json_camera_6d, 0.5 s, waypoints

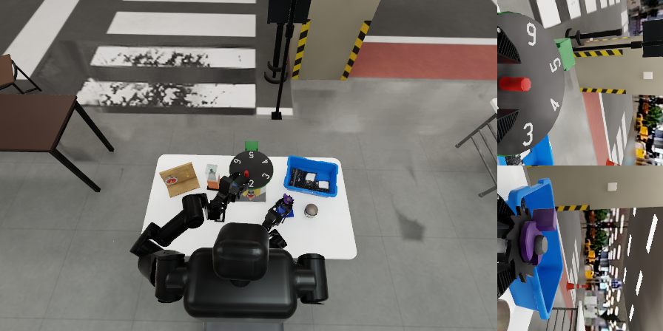R 218 205 1457, 65 -65 40, 76 57 -31, 37. L -28 57 1244, 47 -53 71, 86 44 -25, 49. Camera 1473, 1 -51 -86
{"right": {"position": [0.218, 0.205, 1.457], "rotation": [0.024, -0.505, -0.863, 0.763, 0.567, -0.310], "gripper": 0.037}, "left": {"position": [-0.028, 0.057, 1.244], "rotation": [0.175, -0.729, -0.662, 0.864, 0.436, -0.253], "gripper": 0.049}}

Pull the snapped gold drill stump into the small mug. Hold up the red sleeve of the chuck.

{"right": {"position": [0.208, 0.216, 1.452], "rotation": [0.026, -0.503, -0.864, 0.763, 0.568, -0.308], "gripper": 0.070}, "left": {"position": [-0.043, 0.135, 1.247], "rotation": [0.176, -0.735, -0.655, 0.861, 0.437, -0.260], "gripper": 0.056}}
